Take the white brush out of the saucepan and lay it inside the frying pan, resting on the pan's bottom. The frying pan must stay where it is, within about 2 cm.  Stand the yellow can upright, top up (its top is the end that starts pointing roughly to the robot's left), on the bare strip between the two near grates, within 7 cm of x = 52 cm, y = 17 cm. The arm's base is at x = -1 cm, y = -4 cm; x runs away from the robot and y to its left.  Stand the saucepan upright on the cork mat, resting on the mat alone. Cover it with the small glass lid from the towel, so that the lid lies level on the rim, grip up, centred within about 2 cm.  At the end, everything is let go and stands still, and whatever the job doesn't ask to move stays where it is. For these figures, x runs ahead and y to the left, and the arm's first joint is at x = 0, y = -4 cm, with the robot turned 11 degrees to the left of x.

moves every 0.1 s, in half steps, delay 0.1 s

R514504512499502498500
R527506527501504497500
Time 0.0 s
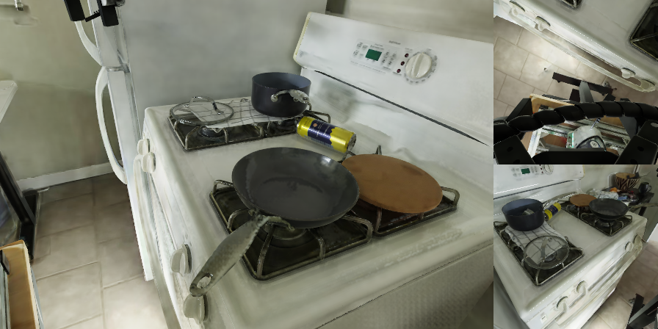C533 R444521371507600506581498441089e377463266

R566516563502510493500
R602522596503516489500
R633528623500520485500
R648532642500522485500
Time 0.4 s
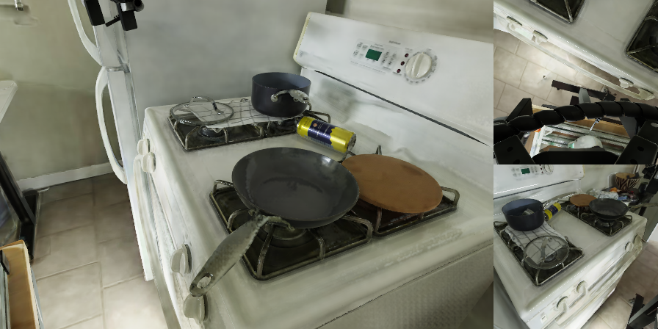C533 R451523378511599508578496438089e381461272

R656532654500524485500
R657532658500524485500
R658530660501524485495
R656528662502524487495
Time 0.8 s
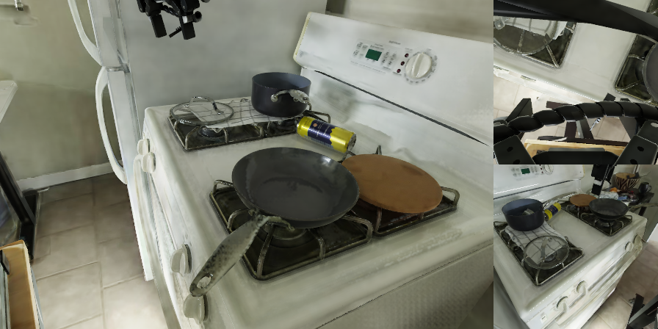C533 R472529397520598506571489430089e396457290

R656526662504524486495
R659526664504524486500
R659528664506524486500
R659530664506526486500
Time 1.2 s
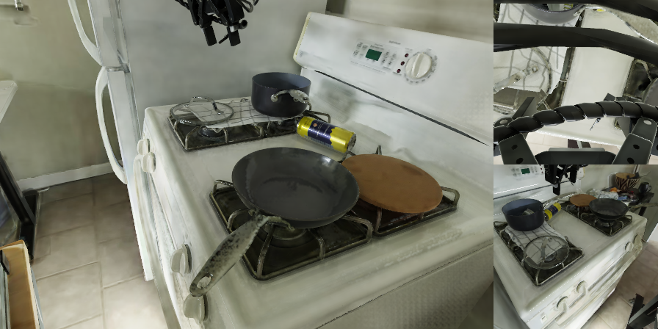C533 R493534417529596504562484423083e417462309

R652544662506526486500
R646558657504526486500
R625574637501520489500
R604586618500514494500
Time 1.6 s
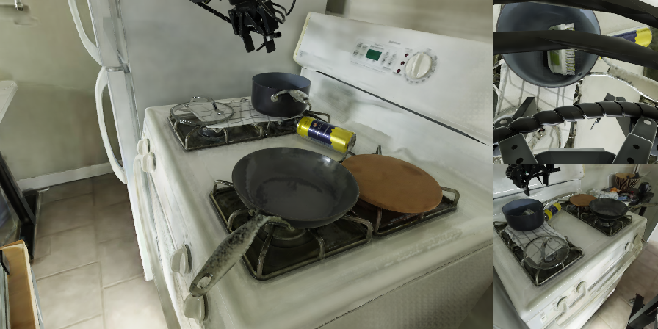C533 R514541437536593504553482417083e434476328

R576570587501510496500
R555550560501508496500
R534520535499506496500
R521496519499506496500
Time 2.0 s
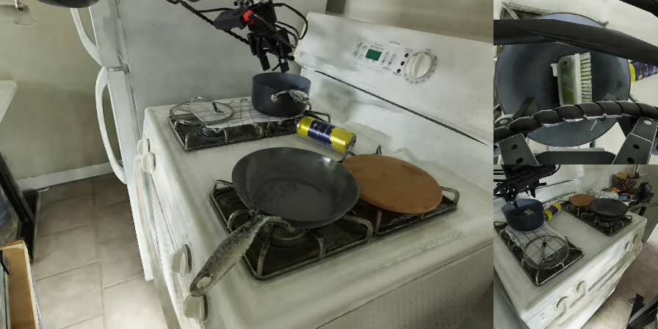C533 R524555449537593503550482415083e442494341

R514484510
R510482505
R509486501
R506490500
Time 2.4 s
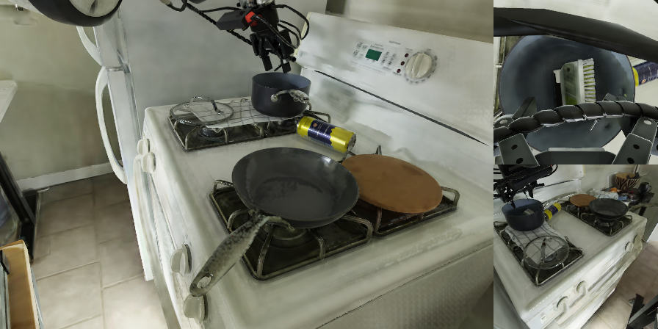C533 R525554451537593503549483415083e443498344

R506494500
R504496501
R504498501
hold
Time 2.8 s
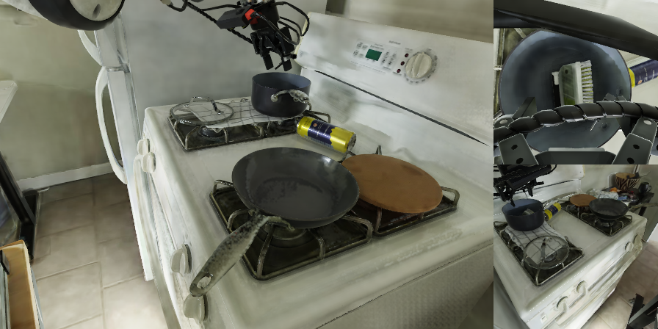C533 R526553451538592501548481414083e442499345

hold
hold
hold
hold
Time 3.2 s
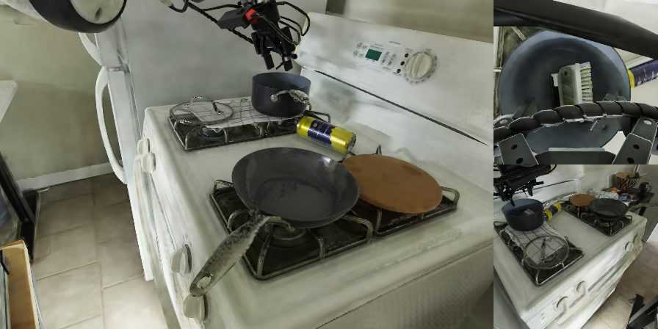C533 R526553451539592501548481414083e442500345

R503516497499500498500
R509532495499500496500
R513554494
R516568497501502496500
R516574499
R517574501
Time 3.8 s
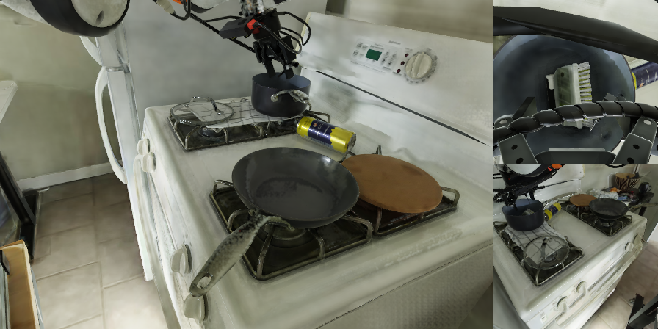C533 R528561450540592499547478414083e443501346

R515572501502500499500
R515570501
R513562502
R513556502
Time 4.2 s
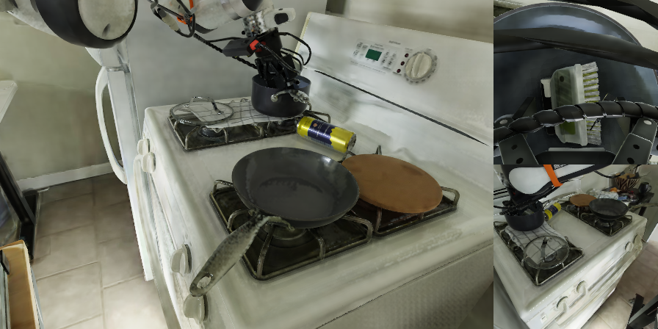C533 R530571450540592498547477415083e444504347

R509540503
R507528502
R503520501
R502518499
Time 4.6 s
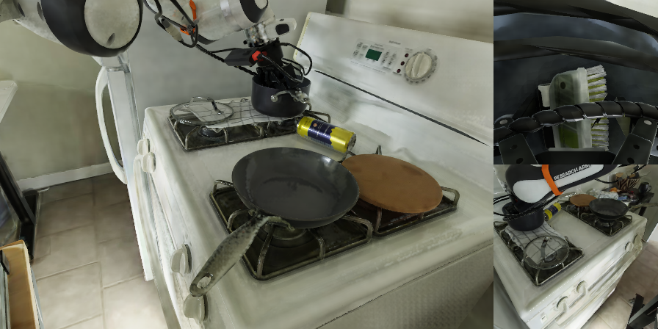C533 R531575450541591498547477415083e445506347

R502520499503502501460
R502520499503502501460
R502520499503502501460
R502514499504502501460
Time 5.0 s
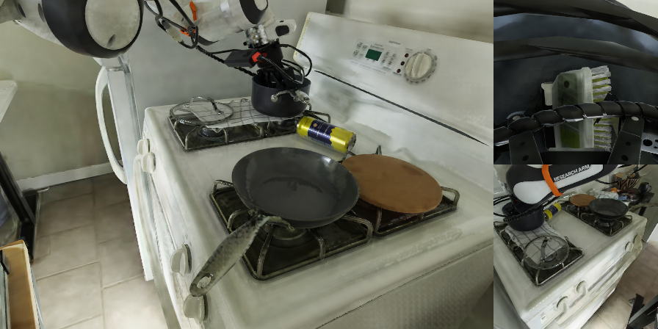C533 R531576450540591498547477415068e445507347

R502512499504502501460
R500512500503500501460
R497512499503500501460
R497512497
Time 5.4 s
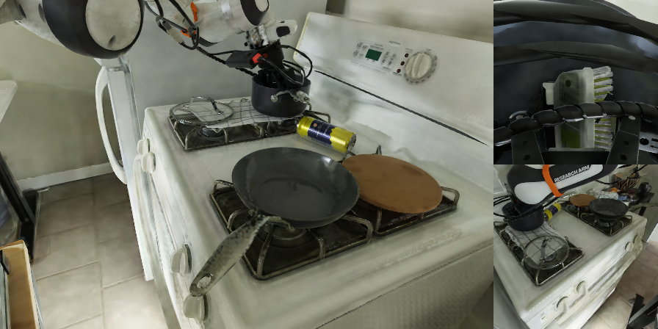C533 R532576450541591499546478414066e446507347

R495512497
R494512495
R494512494
R494512494
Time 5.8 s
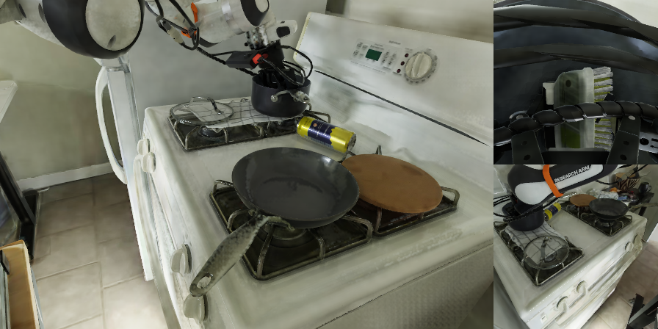C533 R532576451541591499546479414066e446506347

R494512494
R494510494
R494510494
R494510494
R494510494
R492492494
R490472495
R484424495502500499490
R477378495506500498490
R471334495507500496490
R463310491507500496490
R457318472
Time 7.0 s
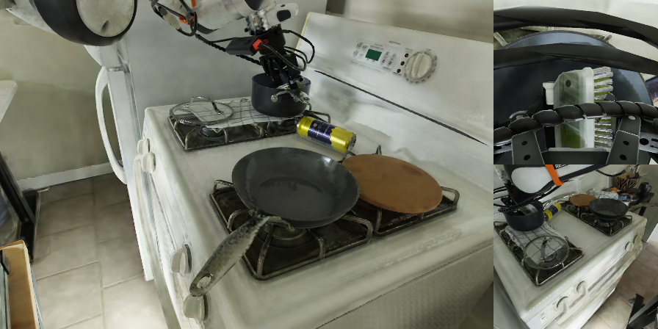C533 R533563452544590503546481413066e444502345

R454336456502498499490
R461382416499498503490
R466420381495496506490
R475456334492496509490
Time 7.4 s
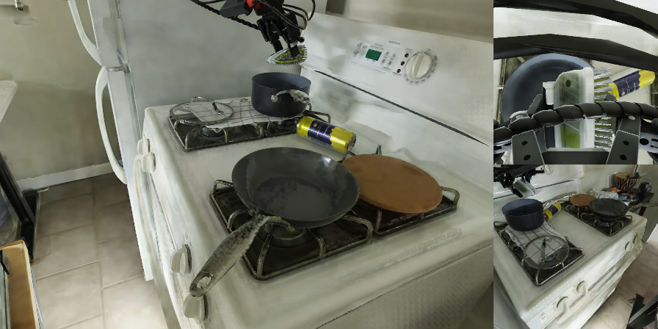C533 R530541446547588505544482412066e440488337

R478474304492496509490
R474482284492494509490
R464484274492492507490
R458484274492492507490
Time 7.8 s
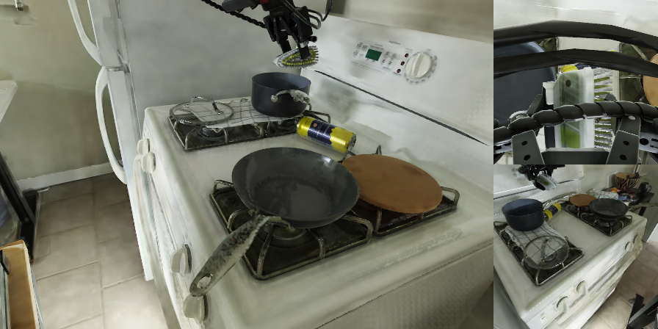C533 R533539424544590503543482412066e435475324

R456484275494492506490
R457486279493492504490
R461490284495492504490
R462514294497492503490
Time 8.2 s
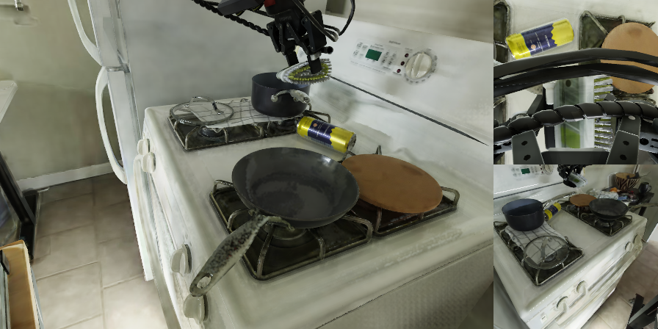C533 R532539392542591499543479412066e424463307

R464538306497492503490
R465580337499492503490
R468612365501490502490
R472622406501490502490
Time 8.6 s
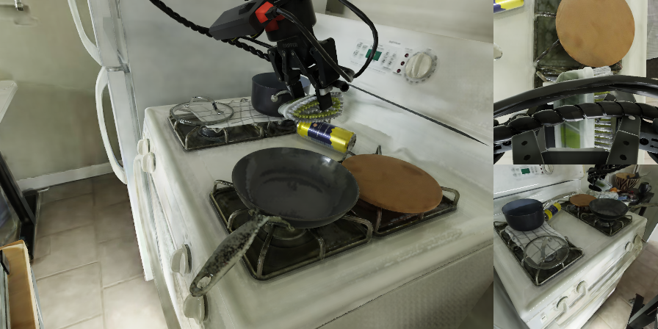C533 R531548363540592497543478412066e414458296

R478616431500490500490
R485590459499490498490
R495570478499492496490
R502550493499494496490
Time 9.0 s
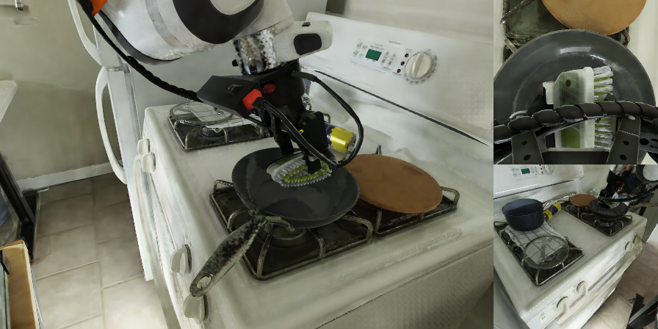C533 R527568351539592499545480413066e414458294

R506538500
R510522505
R512510505
R512498505
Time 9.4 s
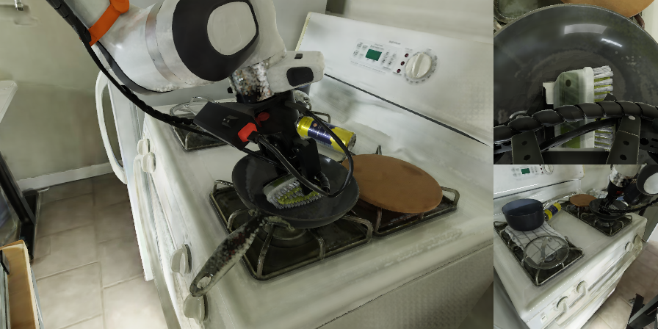C533 R526576350539592499546480414066e417459295

R512492505
R512492505
R510492505
R510492505
R510492505
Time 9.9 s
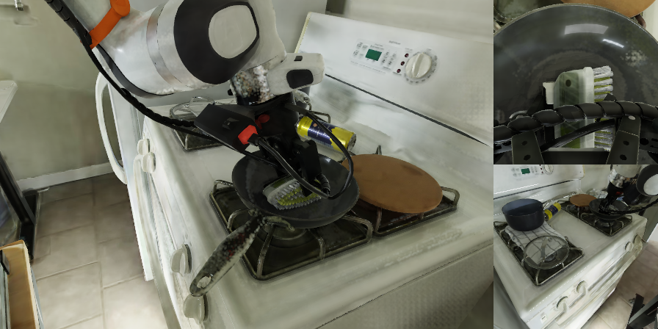C533 R527576350539592499546480414066e418459295

R510492505
R509492503
R509492503
R509494501
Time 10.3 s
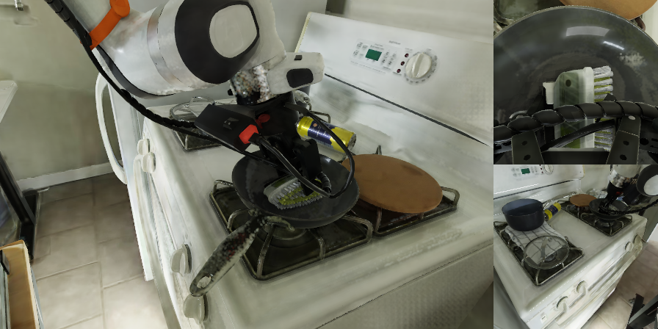C533 R527576351540592499547479414066e418459295

R505496503
hold
hold
hold
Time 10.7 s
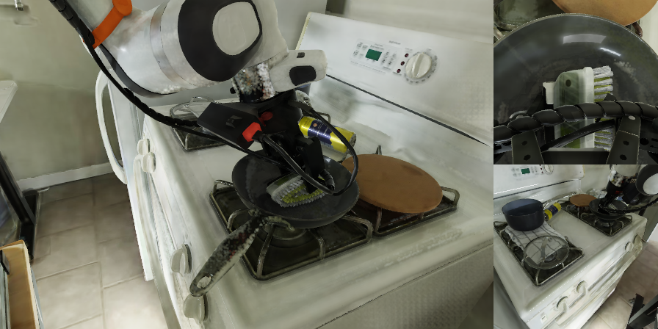C533 R528575351540592500547479414066e418459296

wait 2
R497506499
R497512499
R497510499500500500518
R498508501500500500518
R500502500500500500518
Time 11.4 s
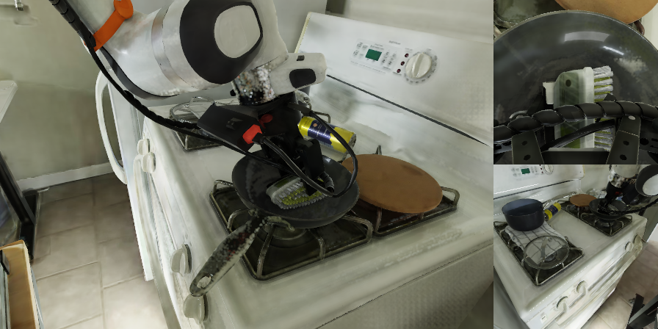C533 R528576351540592499547478414069e419459296

R500502500500500500511
R496484501
R492466501
R479416500
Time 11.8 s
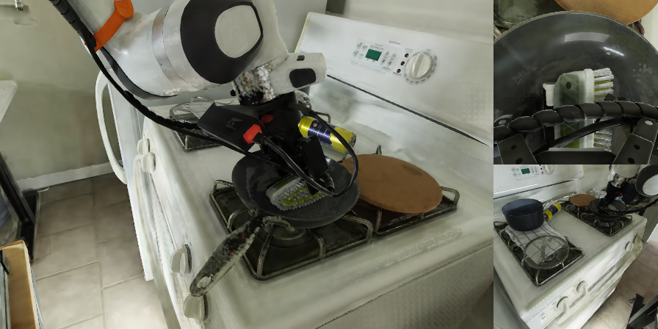C533 R528576351540591499547478414084e418459295

R465370496
R451332509
R440314521
R437344545496474508495
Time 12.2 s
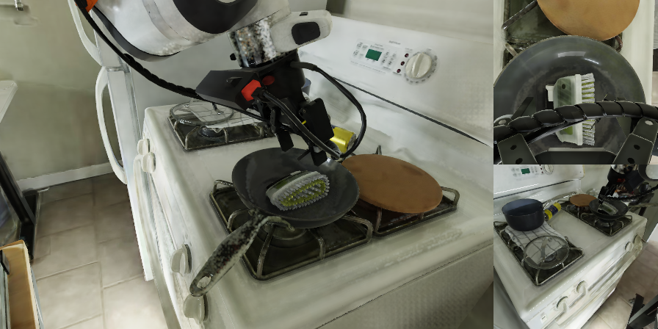C533 R527556353542591498545477413084e410457292

R443382564492452513495
R453432584486428517491
R466464599481414521494
R477488614479406521490
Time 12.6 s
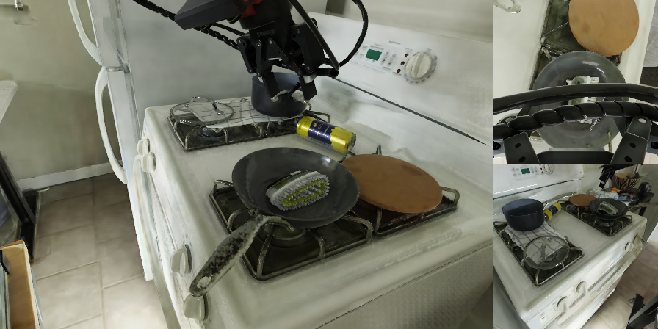C533 R521540362540592503563475427075e403457289

R485500626478402524494
R491506637478400524490
R493508643478400524494
R494506647480400523490
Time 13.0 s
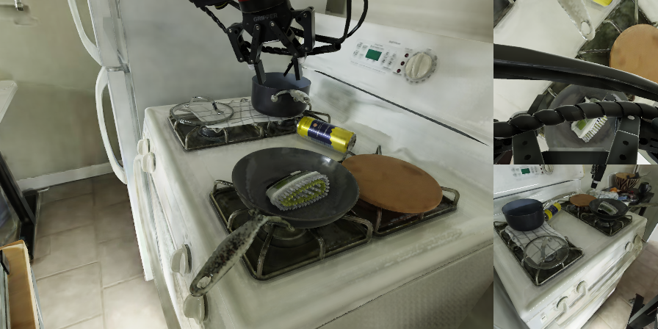C533 R518539379529595508591475467063e411458295

R495504649480400523494
R493502649480398523490
R493500651482398522494
R492502654482398522490
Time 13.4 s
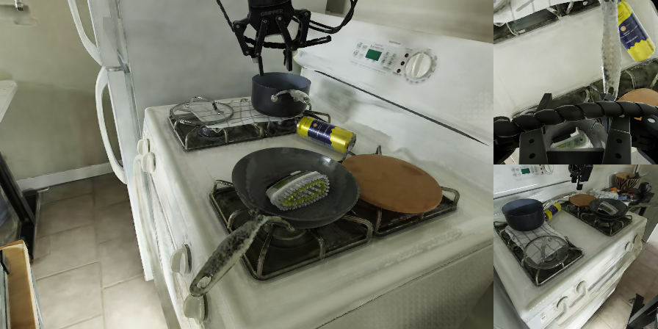C533 R517540398517598507597482516051e423463307

R492504654482398522494
R491520652484406522492
R493534651485416519500
R497562635492442513500
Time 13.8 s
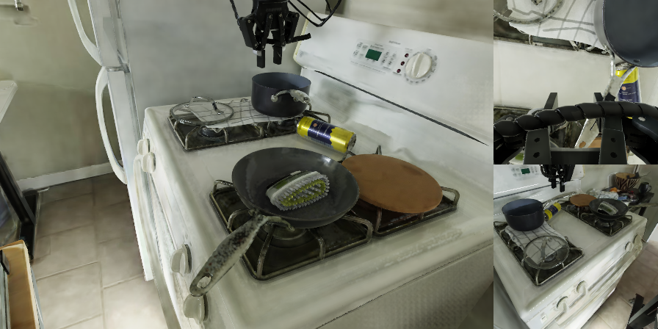C533 R514541417505600502580495559040e435474322

R497580625496464508500
R498570593499478504500
R496550566499486504500
R494518540501488502500
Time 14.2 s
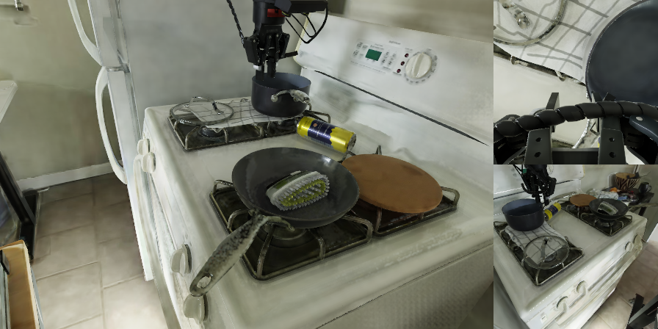C533 R514554433501600500570500572039e443488335

R493496523501490502500
R490484516501490502500
R488482510501490502500
R487486511501490502500
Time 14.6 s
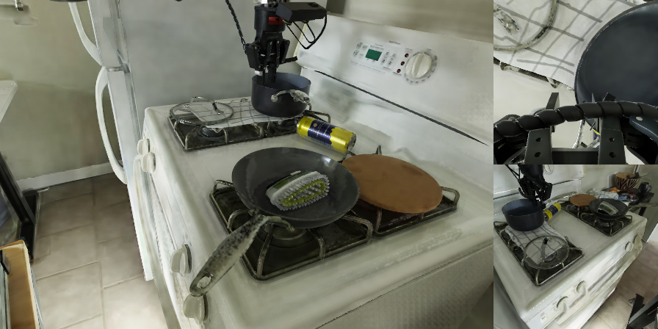C533 R515557436501600500569500572039e445493338

R485490511501490502500
R486494509501492502500
R490498507
R495500504
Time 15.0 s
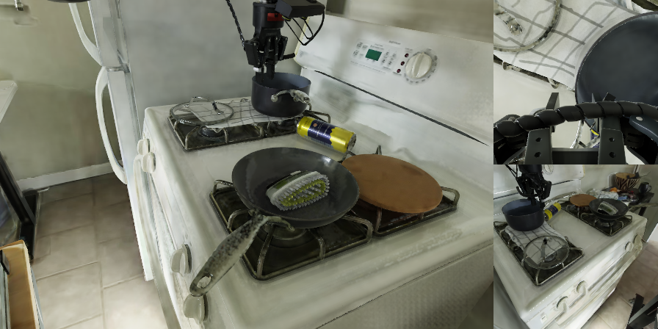C533 R514555437501600500567500574039e444493339

hold
hold
hold
hold
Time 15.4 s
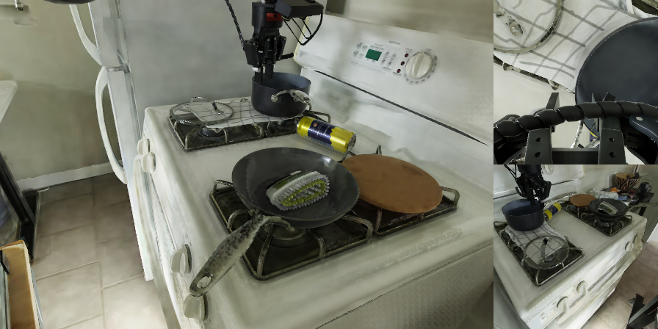C533 R513555437500600500566500575039e444493339

hold
hold
hold
hold
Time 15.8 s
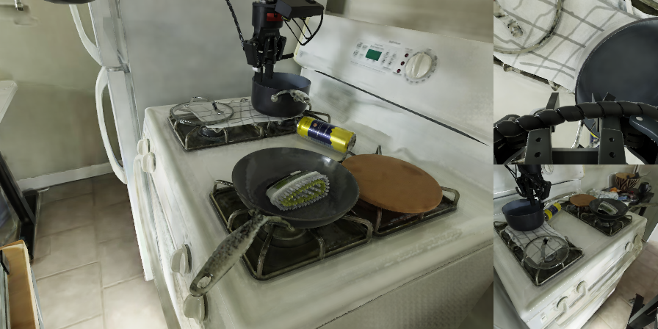C533 R513555437500600500566500575039e444493339

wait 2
R500516500
R500532500
R500554500
R502572499
R503568501
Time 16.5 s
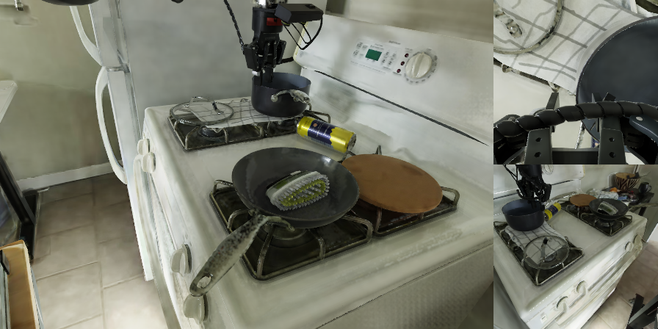C533 R513559437499600499566501575039e445494339

R502556499
R500532500
R500514500
R500506500501500497462
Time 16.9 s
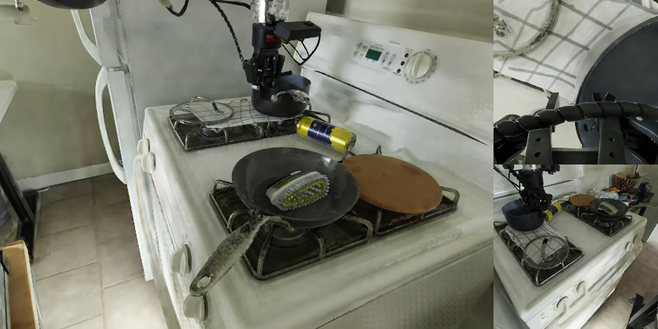C533 R514566437499600499566502575039e445494339

R500504500501500497462
R500504500501500497465
R500504500501500497475
R499502498501500497485
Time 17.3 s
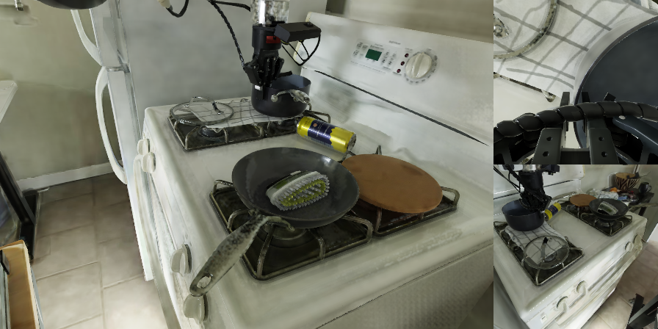C533 R514567437499600499566501575011e445494339

R499498496499500498494
R498500492500500500495
R498500492498500501495
R497480490
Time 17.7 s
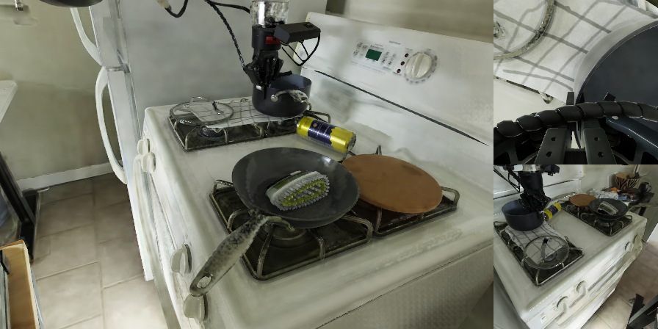C533 R514567438500600501566500575006e445494339

R496462489
R496422482
R495384478
R514368458502504499495
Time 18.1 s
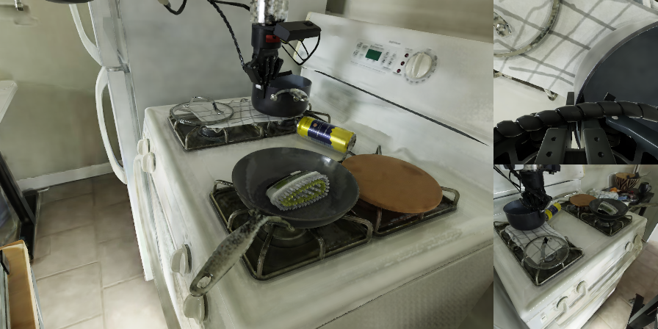C533 R513565436499600499566502575006e445492338

R529364438503508497495
R551396404504514499495
R565430374504518499495
R574458349503520501495
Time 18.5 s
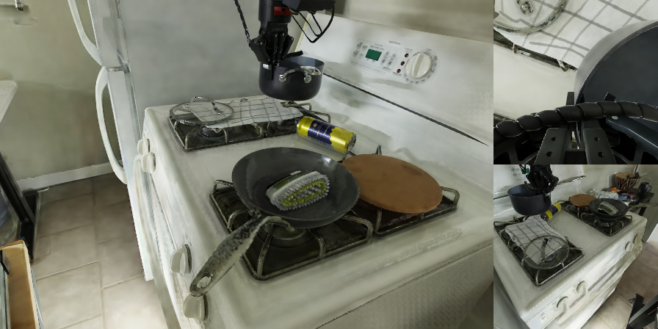C533 R518551426500600499570501571006e444486332

R578470337502520499495
R578472337506520498495
R578470341505520496495
R574466344507520496495
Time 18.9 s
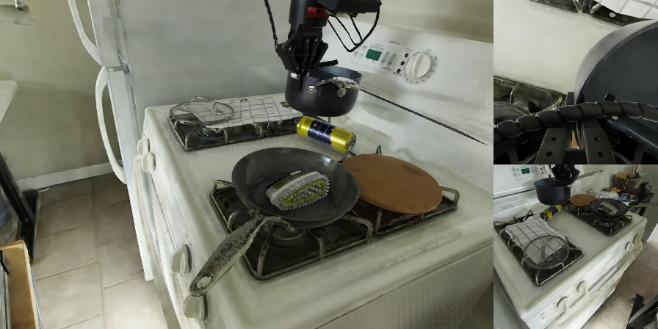C533 R532550400498600497578504563006e444478321

R576464348507522496495
R576464354507520496495
R575464361506520494495
R570474383506518494495
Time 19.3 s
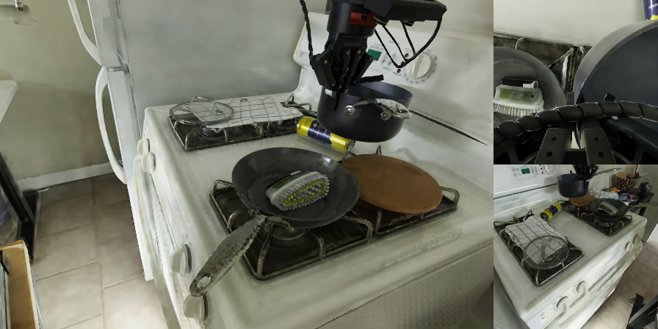C533 R544549373497600497585504552006e444473311

R564484404506516494495
R546510441506510494495
R535530470506504494495
R523540499506498494495
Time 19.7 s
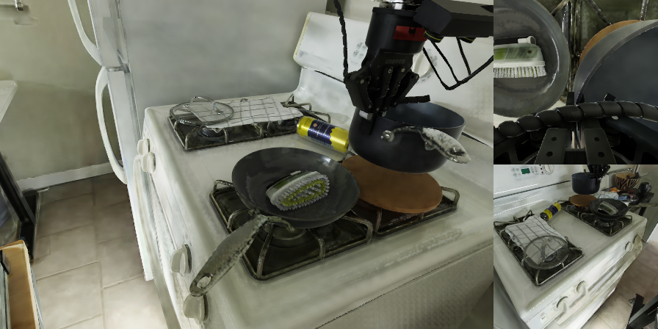C533 R552552354497600497590504544006e445472306

R516540516506496494495
R515530522506496494495
R518520524506496494495
R520508525506498494495
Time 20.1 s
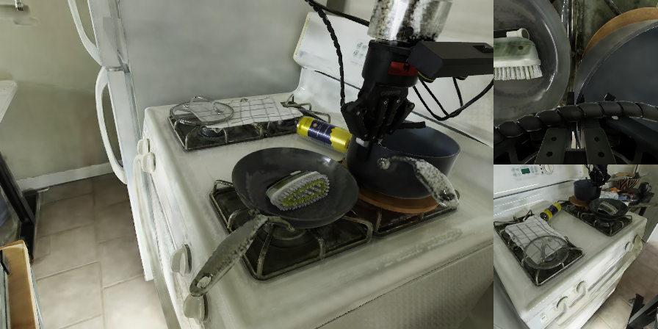C533 R552562352497600497590504544006e445472306

R522498524506498494495
R522494524505498494495
R520496523505498494495
R520496523505498494495
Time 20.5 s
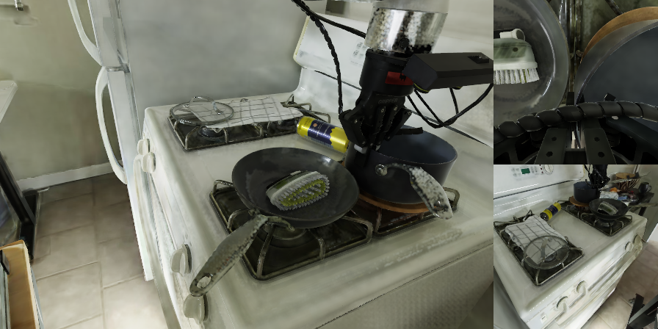C533 R552564352498600498590503544006e446473306

R519496521505498496495
R517494522
R517494520
R517494520
R517494520
R517494520
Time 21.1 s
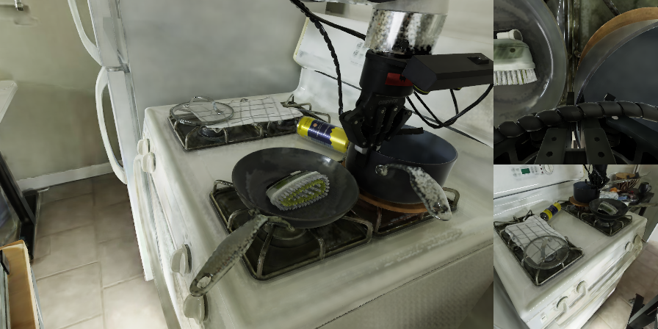C533 R552564353498600499590502544006e446473306

R516492516
R513492515
R512492511
R509490508
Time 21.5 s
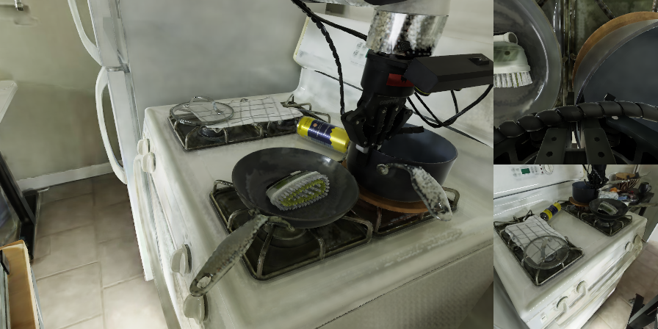C533 R553565354499600500590501544006e446473306

R506490505
R502490499
R497492497
R494496495
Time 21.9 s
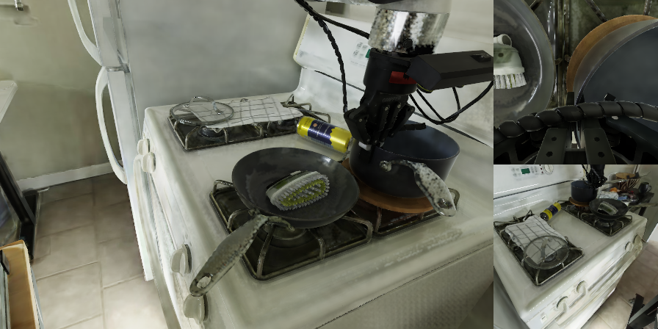C533 R555564356500600501589500545006e447474307

R494498495
R494498495
R494498495
R494498495
R496498495
